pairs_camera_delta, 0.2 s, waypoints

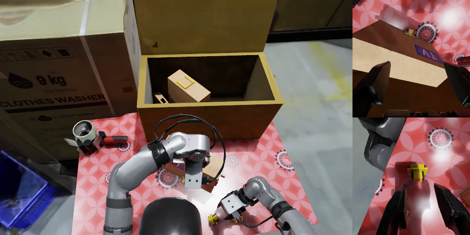R 171 346 787, -54 69 48, -49 -72 49, 40. L 41 154 707, -9 46 88, -99 -8 -6, 79. Camera 899, 0 -55 -83

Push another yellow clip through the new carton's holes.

R: rotation rx=-0.1 ry=+0.0 rz=+0.0 grip=-1 | L: position x=-17 y=-18 z=+14 rotation rx=+5.4 ry=-9.5 rz=-5.5 grip=+1
